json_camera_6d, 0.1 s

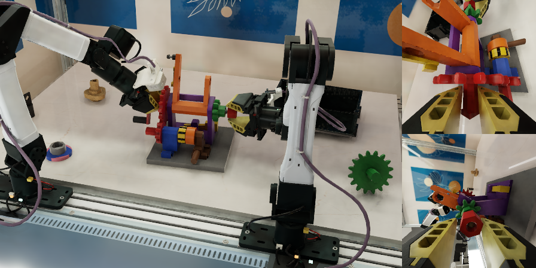R 77 -55 1311, -88 -15 45, 14 82 56, 38. L -111 -79 1347, 72 50 48, -18 80 -57, 22. Camera 756, 0 -85 -52
{"right": {"position": [0.077, -0.055, 1.311], "rotation": [0.450, -0.557, 0.698, 0.140, 0.816, 0.560], "gripper": 0.038}, "left": {"position": [-0.111, -0.079, 1.347], "rotation": [0.670, -0.319, -0.670, -0.182, 0.804, -0.566], "gripper": 0.022}}

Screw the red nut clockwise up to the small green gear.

{"right": {"position": [0.076, -0.056, 1.309], "rotation": [0.447, -0.616, 0.648, 0.157, 0.767, 0.622], "gripper": 0.000}, "left": {"position": [-0.111, -0.078, 1.347], "rotation": [0.670, -0.318, -0.671, -0.184, 0.804, -0.565], "gripper": 0.000}}
